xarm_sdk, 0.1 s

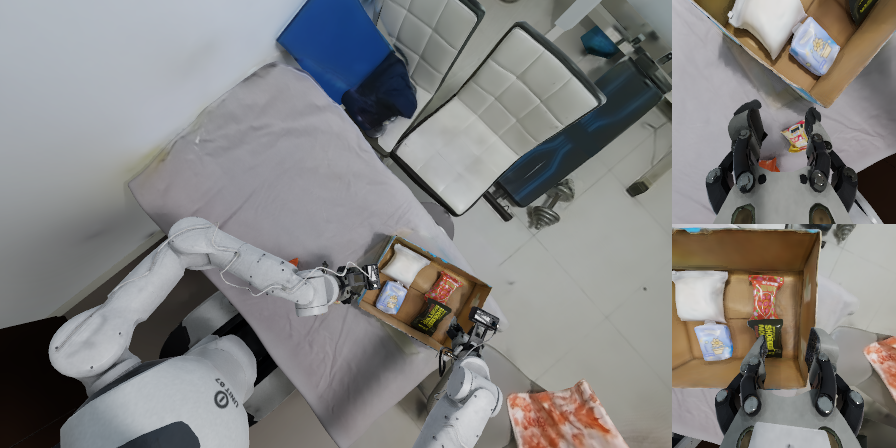R 651 -315 157, 47 20 -86, 41 -91 1, 55. L 476 -20 148, 39 -30 -87, -50 -86 7, 55. Camera 498 86 1146, 5 7 -100, 78 -62 -1
right.set_servo_cartesian([651.4, -314.6, 157.2, 179.2, -30.5, 24.4])
right.set_gripper_position(389)
left.set_servo_cartesian([475.5, -20.3, 148.1, 175.4, -28.9, -27.8])
left.set_gripper_position(389)

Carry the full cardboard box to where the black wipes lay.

right.set_servo_cartesian([654.1, -323.6, 156.8, 179.6, -32.5, 24.2])
right.set_gripper_position(381)
left.set_servo_cartesian([493.6, -22.4, 152.2, 174.4, -28.1, -17.4])
left.set_gripper_position(385)
